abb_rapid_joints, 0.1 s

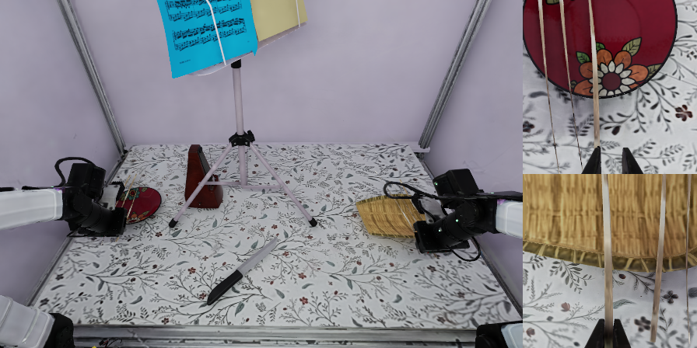R joints 7 71 38 -36 -1 2, 258 -364 66, 37 6 -93, 8 -100 -3, 4. L joints 0 81 41 -24 0 0, 312 400 60, 46 0 -89, 0 -100 0, 17. Camera -177 8 663, 76 2 -65, 2 -100 -2
T_ROB_R: MoveAbsJ [6.8,70.8,38.3,-35.9,-1.1,2.4], vmax, fine, tool0;
T_ROB_R: g_MoveTo 4.2;
T_ROB_L: MoveAbsJ [0.3,80.8,40.7,-23.5,-0.2,0.2], vmax, fine, tool0;
T_ROB_L: g_MoveTo 16.7;

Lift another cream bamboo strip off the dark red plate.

T_ROB_R: MoveAbsJ [6.0,72.1,39.0,-35.8,0.4,3.6], vmax, fine, tool0;
T_ROB_R: g_MoveTo 0.0;
T_ROB_L: MoveAbsJ [2.1,82.4,43.2,-26.4,0.5,0.8], vmax, fine, tool0;
T_ROB_L: g_MoveTo 15.9;
